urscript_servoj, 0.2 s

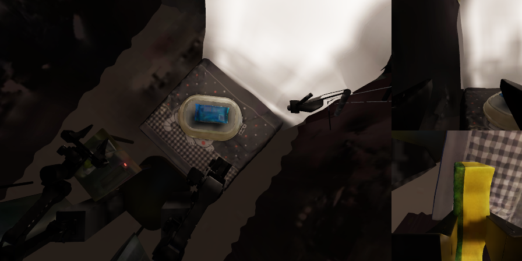R joints -35 87 74 -77 0 -93, 210 -400 132, -1 1 -100, 85 -53 -1, 17. L joints -26 87 51 41 15 1, 404 -4 298, 74 -67 9, -66 -75 -4, 70. Camera 308 -357 1119, 12 0 -99, -3 -100 0
servoj([-0.6179, 1.5233, 1.2928, -1.3471, -0.0001, -1.6314]) # right
rq_move(203) # right
servoj([-0.4623, 1.5184, 0.8988, 0.7151, 0.2675, 0.0183]) # left
rq_move(48) # left

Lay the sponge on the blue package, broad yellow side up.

servoj([-0.6054, 1.5546, 1.3300, -1.2943, -0.0169, -1.6445]) # right
rq_move(220) # right
